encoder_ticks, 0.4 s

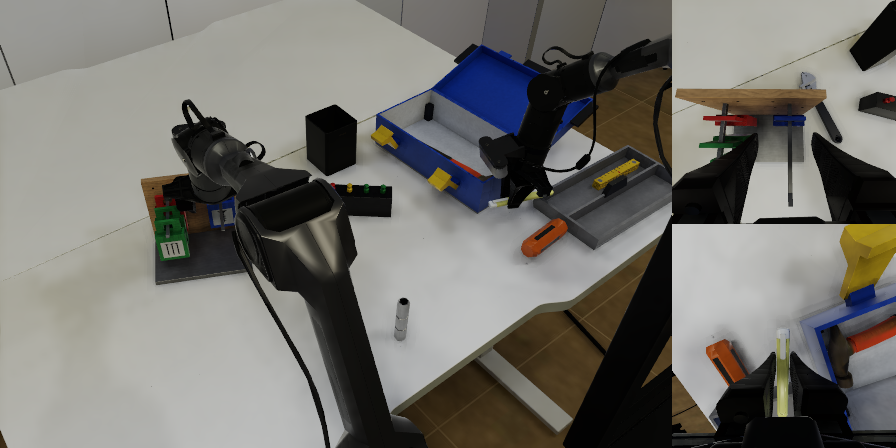R joints 10 106 -60 9 45 -69, 320 -222 51, 4 13 -99, 95 -30 0, 15. L joints -4 121 -99 -13 44 25, 530 244 119, 46 -19 -87, -37 -93 0, 64. Camera -230 524 803, 61 -41 -68, -56 -83 0
2156,3253,1370,2152,2565,1261,15,2007,3423,925,1902,2544,2338,64

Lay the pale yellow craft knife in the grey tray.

1914,3178,1437,2177,2606,971,0,2002,3426,918,1896,2541,2342,64
